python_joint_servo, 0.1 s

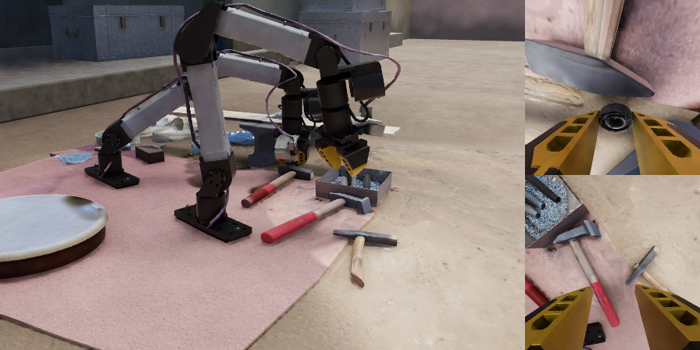R joints -46 82 64 -61 -8 -34, 210 -418 133, 24 -5 -97, -21 -98 -1, 54. L joints -36 148 136 -76 -6 110, 420 -49 29, 9 6 -99, -56 83 0, 38. Camera -660 -1143 454, 63 72 -29, 75 -66 0
right.servo_j([-0.811, 1.425, 1.123, -1.066, -0.143, -0.588])
right.gripper.move(0.054)
left.servo_j([-0.625, 2.585, 2.371, -1.322, -0.105, 1.921])
left.gripper.move(0.038)

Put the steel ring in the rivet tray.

left.servo_j([-0.693, 2.393, 2.240, -1.210, 0.024, 1.905])
left.gripper.move(0.000)
